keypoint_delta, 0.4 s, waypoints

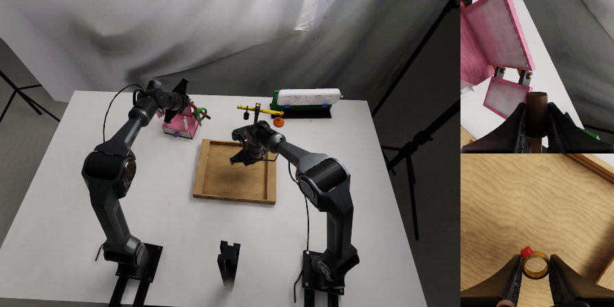R 72 854 470, -7 99 11, 92 2 38, 23. L -162 721 646, 29 71 64, 47 -69 56, 17. Camera 930, 0 86 51, 100 0 0

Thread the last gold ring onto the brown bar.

R485472481471472575428475556 L500500500492512491508489509
